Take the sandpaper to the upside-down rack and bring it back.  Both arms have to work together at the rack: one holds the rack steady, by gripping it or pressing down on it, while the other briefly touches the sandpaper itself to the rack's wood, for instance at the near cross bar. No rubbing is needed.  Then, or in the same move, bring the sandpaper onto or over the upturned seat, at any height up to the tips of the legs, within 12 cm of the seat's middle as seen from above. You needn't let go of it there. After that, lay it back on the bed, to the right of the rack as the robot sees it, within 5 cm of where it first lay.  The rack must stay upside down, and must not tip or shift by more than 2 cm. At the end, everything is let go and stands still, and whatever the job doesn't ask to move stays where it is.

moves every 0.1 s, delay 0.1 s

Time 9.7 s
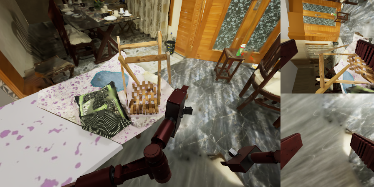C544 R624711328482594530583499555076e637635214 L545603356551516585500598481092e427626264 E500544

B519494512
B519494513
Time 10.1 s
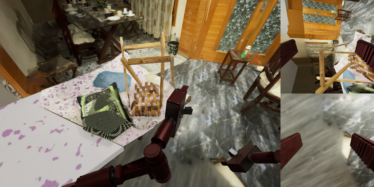C545 R628712322482594530583499555076e641636208 L549605351551516585500598481092e430627259 E500544

B520495513
B519495513
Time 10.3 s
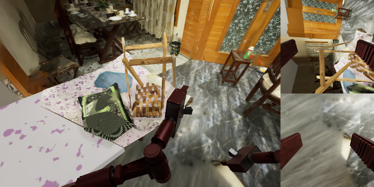C545 R625711327481594530583499556076e640635213 L546604354550516585500598481092e428626261 E500544

B519495513
B519495513
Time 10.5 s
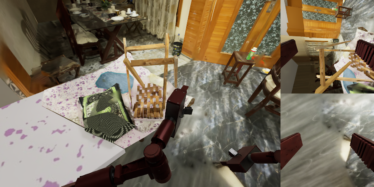C545 R624712327481594530583499556076e639636213 L545604355550516585500598481092e427627261 E500544

B519495513
B520495513
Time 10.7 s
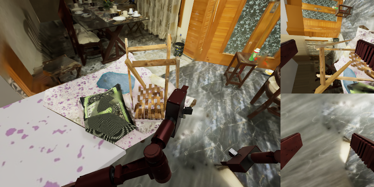C546 R626721325481594530582499557076e641645211 L546614352549516586500598481092e429637258 E500544

B520495513
B520495513
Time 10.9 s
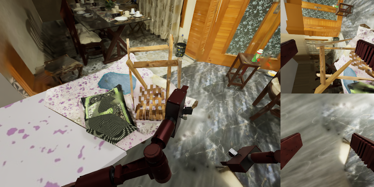C545 R624713322482594530583499555076e637637208 L545606351551516585500598481092e427628259 E500544

B520495512
B519495512
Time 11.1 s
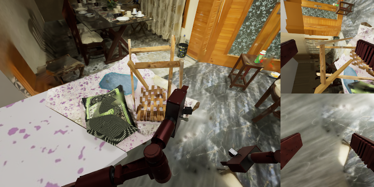C545 R624711326482594530584499555076e637635212 L545604355551516585500598481092e427626263 E500544

B519496513
B519496513
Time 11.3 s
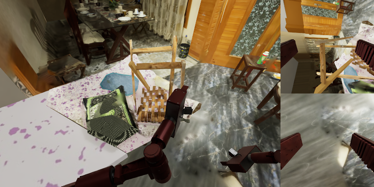C544 R627711326482594530584499555076e640635212 L548604355551516584500598481092e429627264 E500544

B520496513
B520496513
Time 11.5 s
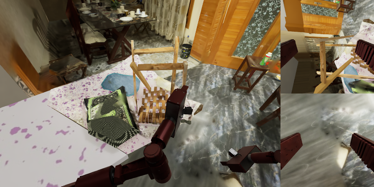C544 R627711327482594530584499555076e640635213 L548604355551516584500598481092e429627264 E500544

B520496513
B520496513
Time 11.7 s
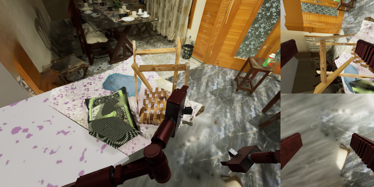C545 R624714325482594530583499556076e638638211 L545607353550516585500598481092e427629260 E500544

B520496513
B520496513
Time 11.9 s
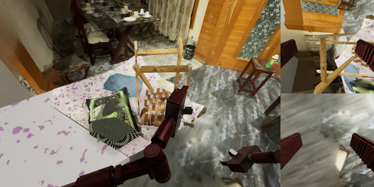C545 R623712324482594530583499555076e636636210 L544605352551516585500598481092e426628260 E500544

B520497513
B520497513
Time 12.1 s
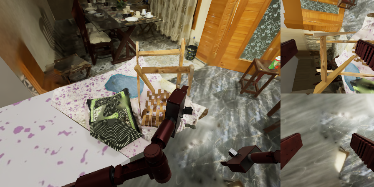C545 R625714325482594530583499556076e638638211 L545607352550516585500598481092e427629259 E500544

B520497513
B520496513
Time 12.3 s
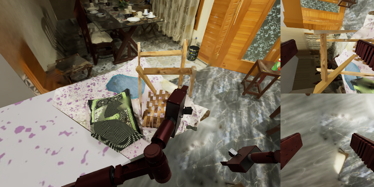C544 R623707326482594530584499555076e635632212 L544600355551516584500598481092e424623264 E500544

B520496513
B520496512
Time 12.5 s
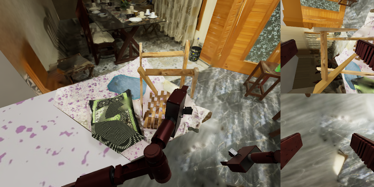C544 R623707326482594530584499555076e635632212 L544600355551516584500598481092e424623264 E500544

B520496513
B520496513
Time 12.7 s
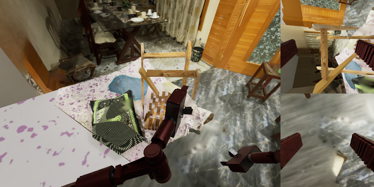C545 R626714326482594530583499556076e640638212 L546607354550516585500598481092e428629260 E500544

B520496513
B520496513
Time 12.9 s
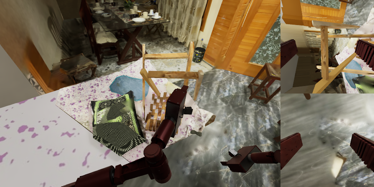C545 R624713324482594530583499556076e637637211 L544606353550516585500598481092e426628260 E500544

B520497513
B520497513
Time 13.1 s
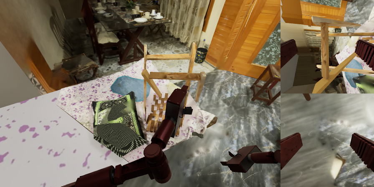C545 R623714324482594530584499555076e635638210 L544607352551516584500598481092e425629261 E500544

B520497513
B520496513
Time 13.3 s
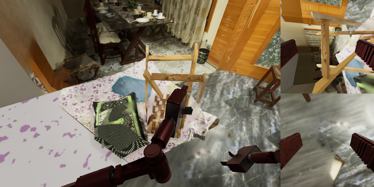C544 R629712329481594530583499556076e644636215 L550604357550516585500598481092e432627263 E500544

B520496513
B520496512
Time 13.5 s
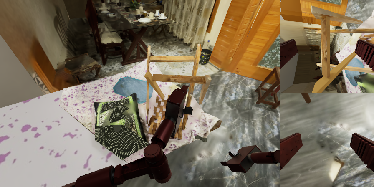C545 R623713325482594530583499556076e637637211 L543606353550516585500598481092e426628260 E500544

B520496512
B520496513
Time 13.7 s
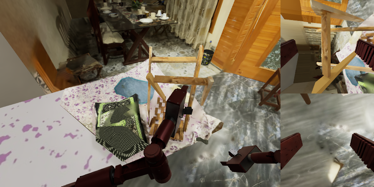C545 R625713325482594530583499555076e638638211 L546606353551516585500598481092e427629261 E500544

B520496513
B520496513
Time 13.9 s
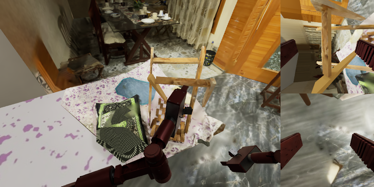C545 R625713326481594530582499557076e640637213 L545605354549516585500598481092e428628260 E500544

B520496513
B520496513
